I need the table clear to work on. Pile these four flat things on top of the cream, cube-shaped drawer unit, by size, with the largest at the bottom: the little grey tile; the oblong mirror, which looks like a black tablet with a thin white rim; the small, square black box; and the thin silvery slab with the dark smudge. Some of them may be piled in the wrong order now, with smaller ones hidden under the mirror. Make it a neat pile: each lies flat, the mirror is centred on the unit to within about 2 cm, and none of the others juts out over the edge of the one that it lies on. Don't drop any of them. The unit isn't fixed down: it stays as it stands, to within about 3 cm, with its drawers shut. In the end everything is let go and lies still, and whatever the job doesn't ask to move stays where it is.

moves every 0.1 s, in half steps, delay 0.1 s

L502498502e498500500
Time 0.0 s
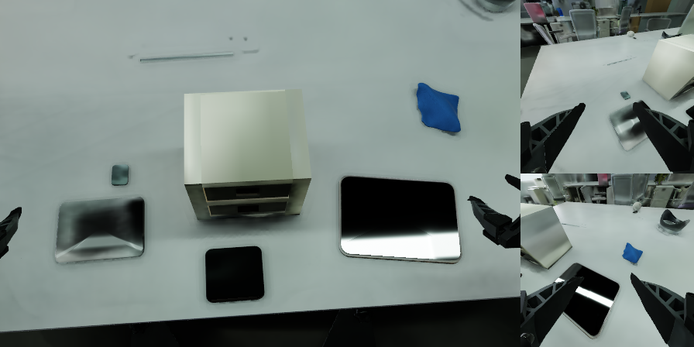C567 R599678315464560572591503542082e589662200 L401673308527556578594502466083e425662194

L505494509502502504500e494498497
L515488515505504511500e489494493
L524482522509506513500e483492488
L536480527511508515500e479488484
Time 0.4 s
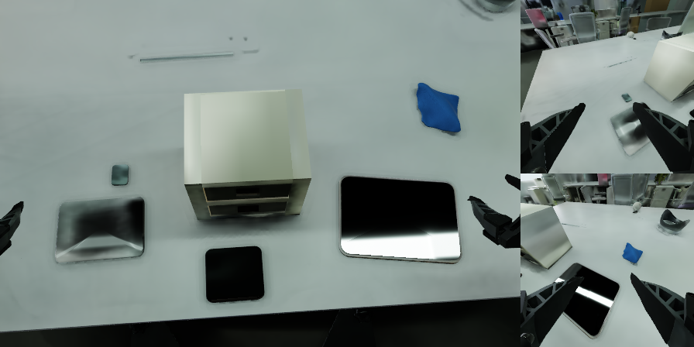C567 R599678315464560572591503542082e589662200 L403670311526554580593508465083e423661194

L546478528512508517500e475486484
L560478530512510517500e472482481
L576482527513512513500e468478481
L589486520513514511500e466476479
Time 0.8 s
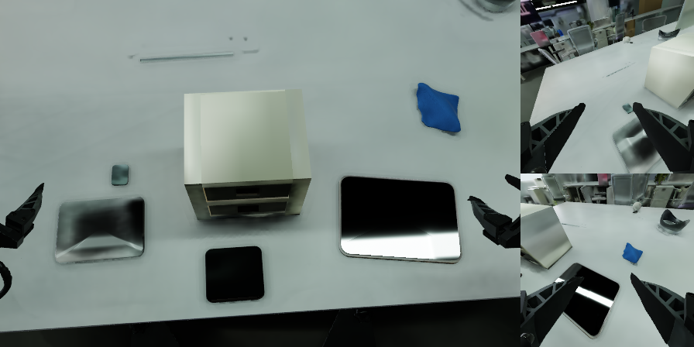C567 R599678315464560572591503542082e589662200 L413665318525548584590521461083e418658190

L597496511511514507500e464474477
L604506501510512503500e464470479
L609516490506510499500e464468479
L609526476500510496500e466466481
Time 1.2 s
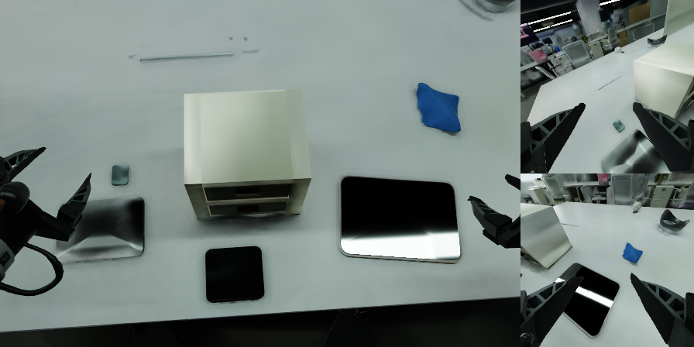C567 R599678315464560572591503542082e589662200 L436663320530540587586528457083e410652186

L604536465497508494500e465466483
L595544454493504489500e467464483
L583554445489500489500e469464485
L572560438485498489500e473466487
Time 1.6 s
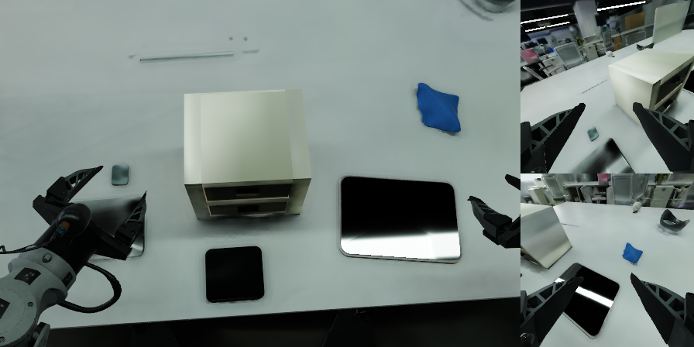C567 R599678315464560572591503542082e589662200 L453669314534540585587521455083e404646183

L562564431481496488500e475468490
L549564430479496490500e477468490
L538560431478496494500e481472492
L526552436480494496500e484476495
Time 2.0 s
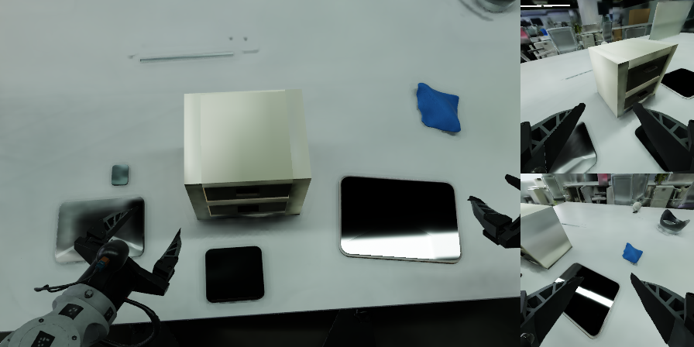C567 R599678315464560572591503542082e589662200 L465682300534549580590507457083e399639181

L519542446484494497500e486480495
L514534457488496497500e490484497
L509522473492498499500e494490499
L503510488e498496500
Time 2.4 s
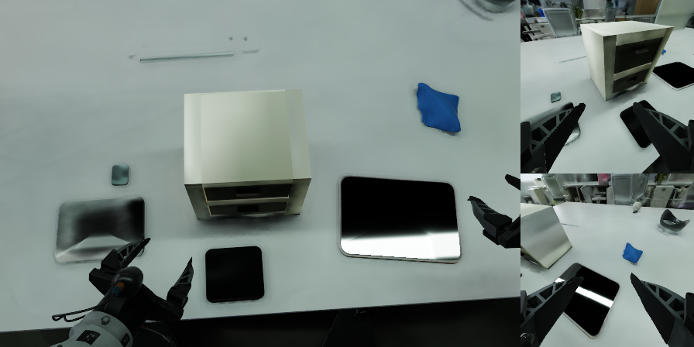C567 R599678315464560572591503542082e589662200 L468689291532555577592502460083e397636180

L500502496
hold
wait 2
R500508500e504498496
R502532500502496498500e513492485
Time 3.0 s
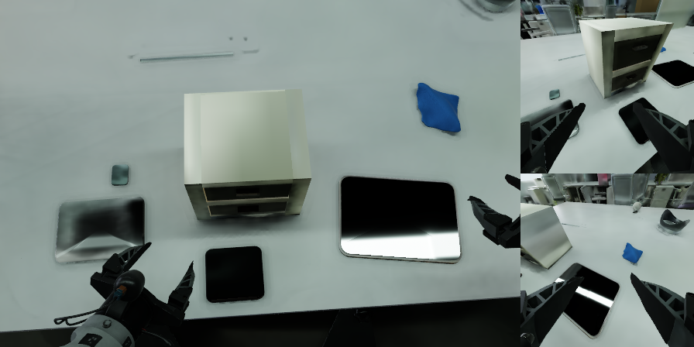C567 R599678315464559572591503542082e590661199 L468689291532555577592502460083e397636180

R506564499502494496500e527486472
R513590493502496496500e538478461
R521600486502500498500e542472458
R534604477500508502500e542468460
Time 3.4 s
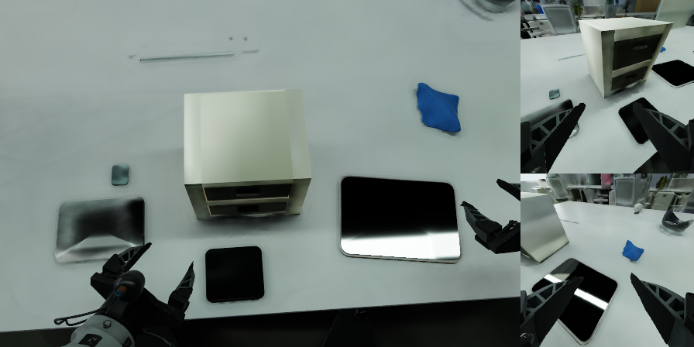C567 R601689316464556574589499545082e595658194 L468689291532555577592502460083e397636180

R547594472500514502500e537468463
R547578470500514502500e529474470
R534550477500510500500e518482482
R515524487e507492493
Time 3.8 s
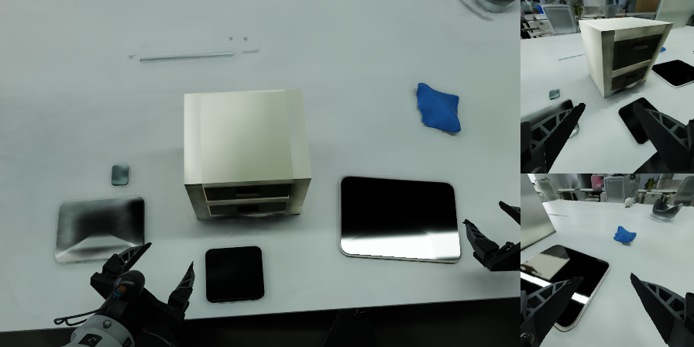C567 R610706312470554579593500536082e601653188 L468689291532555577592502460083e397636180

R502508496
hold
hold
hold
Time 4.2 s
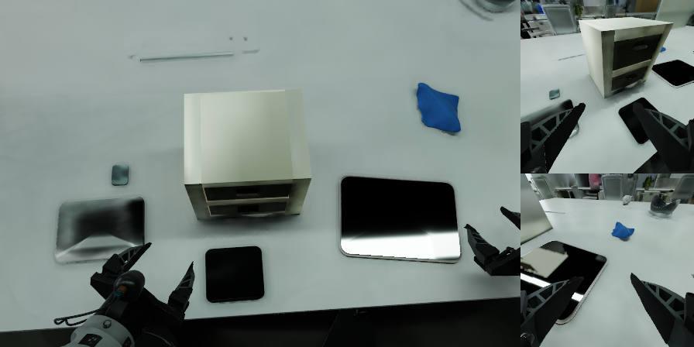C567 R611707311470554579593500536082e602652187 L468689291532555577592502460083e398637180

hold
R500502500 L522506506
R498504500 L541512512
R498506500500500500494 L568516520500502496494
R496508500500500500494 L584518526502502496494
R496510502500500500470 L606524530502502496470
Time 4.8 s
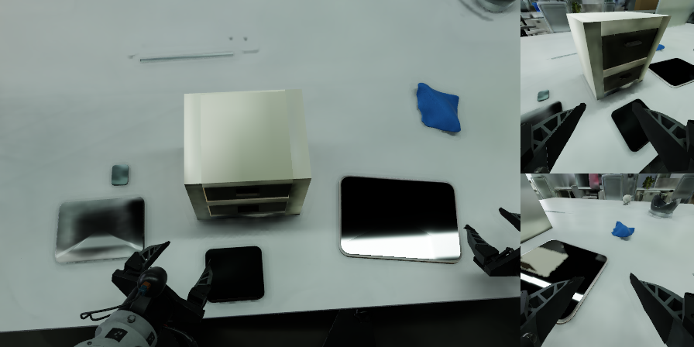C567 R610708311470554579593499536077e602652187 L479693294532556576591502460078e406647184

R496510504500500500473 L621528533502504496473
R496510504500502500460 L631528536502506496460
R494512503500502500471 L633528536500506498471
R492512501500500502461 L633526538500504496461
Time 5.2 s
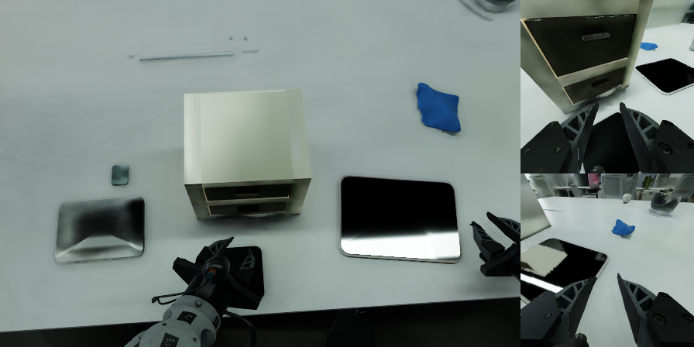C567 R610710311471554579594499535033e601653188 L500700299535556576590502457033e421659192

R494510503500500502473 L635526542502504496474
R494510503500500500489 L626528546502506498490
R494510503 L622528549502506498500
R496510502 L600526549
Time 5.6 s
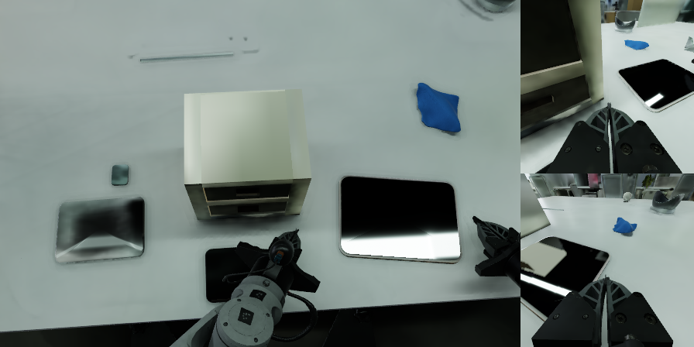C567 R608712312471555579594500535000e600654189 L527709308537555575589501455000e442666205

R496508502 L584524544
R496506502 L559520536500502498500
R496504502 L545516530
L522508518
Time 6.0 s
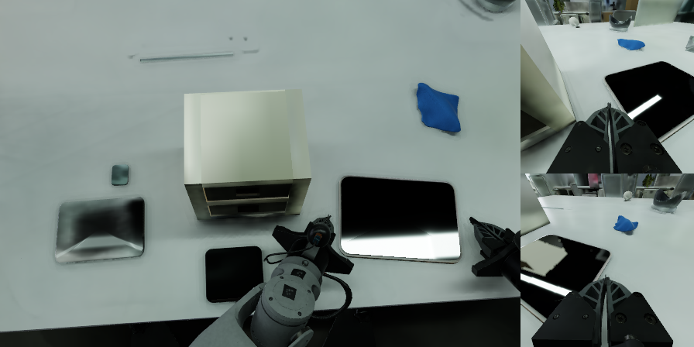C567 R608714312471555579594500535000e600654189 L539714315539555574589500454000e454666213

L512498505
L506496501
L506496501
L506496501
L504496500
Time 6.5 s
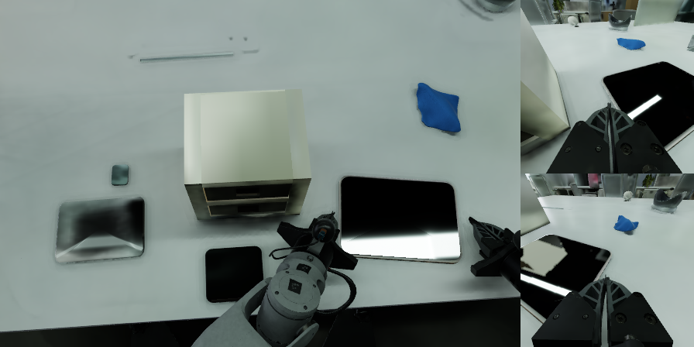C567 R608714312471554579594500535000e600654189 L541714316539555574589500454000e456666215

hold
hold
R498508502 L504508502502502502500
R498516504 L506514505
R495520506 L506518505
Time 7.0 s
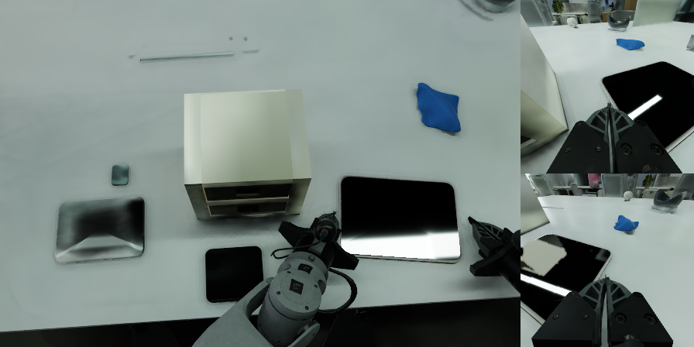C567 R607715312471554579594500535000e599655190 L541715316539554574588501453000e457666216

R495518506 L505516507
R496520498498500500500 L502520498
R499522488496502500500 L497522492
R491514489 L507516491
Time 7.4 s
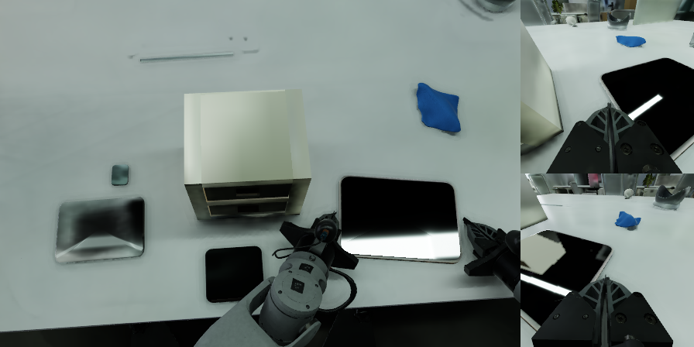C567 R607718313471554579594499535000e598656191 L542718317539554575588501453000e458665216

R483514490 L515512491
R475512492496496504500 L521508488496502500500
R475512492498496504500 L519504488496504500500
R477512492498496504500 L517502486496504498500
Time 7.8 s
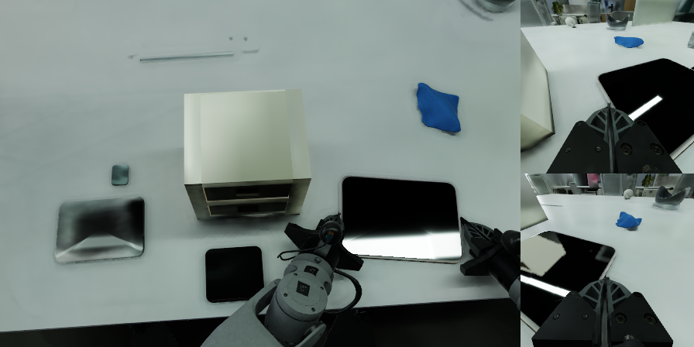C567 R605718313472554579594499534000e598656190 L544718317539553575588501453000e459665216

R477512490498496504500 L517502486496504498500
R473510489496494504500 L522502484496506498500
R469510491495494506500 L526500482496506496500
R467510491497492506500 L530498483497506494500
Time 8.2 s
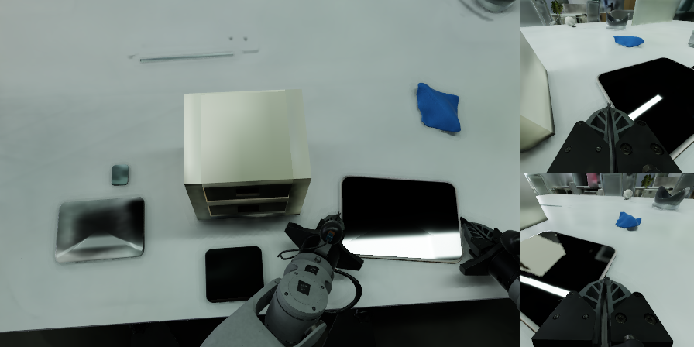C567 R605718313472554579594499534000e597656190 L544718317539554575588501453000e459665217

R463510491497492506500 L534496481497506494500
R459510490497492506500 L536494477497508494500
R459510490497492506500 L536494477497508494500
R459510490497492506500 L536494479497508494500
R459510490497490506500 L536494479497508494500
R459510490497490506500 L536494479497508494500
R459510490497492506500 L536494479497508494500
